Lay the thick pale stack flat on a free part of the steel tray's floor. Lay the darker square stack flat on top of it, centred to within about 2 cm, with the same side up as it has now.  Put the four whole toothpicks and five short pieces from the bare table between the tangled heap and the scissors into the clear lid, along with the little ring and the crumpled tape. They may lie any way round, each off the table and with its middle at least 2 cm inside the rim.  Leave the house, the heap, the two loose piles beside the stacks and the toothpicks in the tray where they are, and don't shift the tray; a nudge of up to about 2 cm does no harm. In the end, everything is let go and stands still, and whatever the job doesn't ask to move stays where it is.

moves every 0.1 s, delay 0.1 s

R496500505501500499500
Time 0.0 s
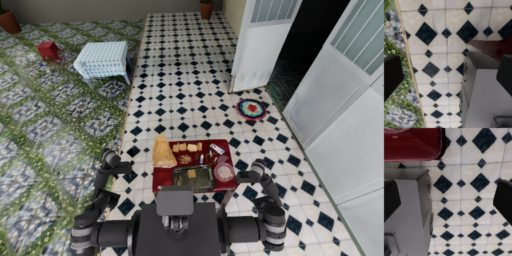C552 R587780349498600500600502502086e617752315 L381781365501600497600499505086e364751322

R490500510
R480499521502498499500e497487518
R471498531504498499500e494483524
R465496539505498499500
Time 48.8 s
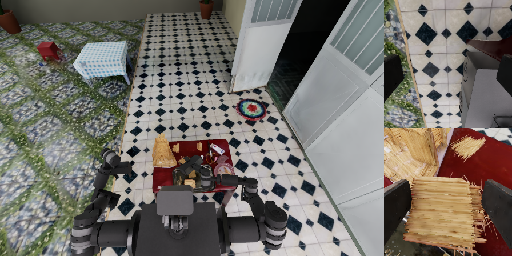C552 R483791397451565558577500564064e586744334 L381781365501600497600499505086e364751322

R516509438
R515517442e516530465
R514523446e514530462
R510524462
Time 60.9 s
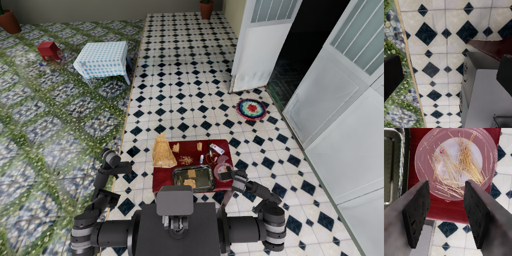C552 R560784368493592538598500518029e615751316 L381781365501600497600499505086e364751322

hold
hold
hold
hold
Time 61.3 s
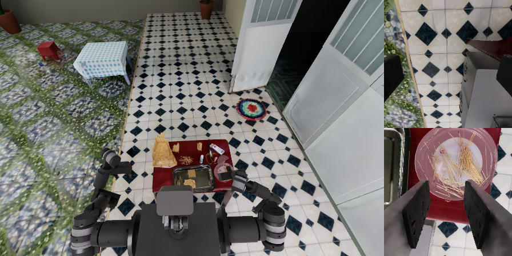C552 R560784368493592538598500518029e615751316 L381781365501600497600499505086e364751322

done
